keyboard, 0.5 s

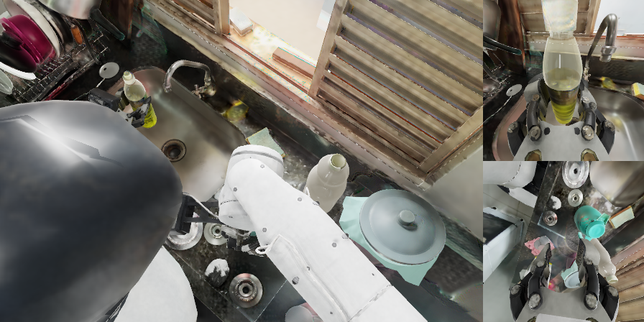R -15 720 174, -14 99 2, 14 0 99, 48. L -278 878 573, 43 0 90, 90 0 -43, 50. Camera 1179, 0 92 40, 100 0 0

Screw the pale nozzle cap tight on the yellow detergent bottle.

R> w8 L> d70 r1 s82 e20 x42
